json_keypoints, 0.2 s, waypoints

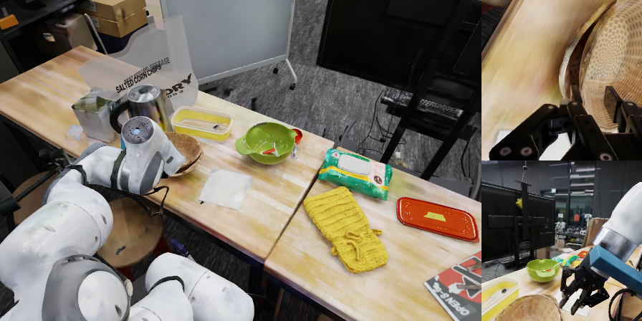R 184 431 114, 30 41 -86, 51 69 51, 31. Camera -95 -254 860, 45 52 -73, 75 -66 0
{"arm": {"points": [147.8, 382.3, 217.3, 171.2, 413.5, 101.0, 197.4, 448.6, 126.8]}}

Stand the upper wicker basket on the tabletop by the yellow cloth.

{"arm": {"points": [159.8, 391.6, 190.7, 181.2, 423.0, 74.1, 205.6, 459.2, 99.2]}}
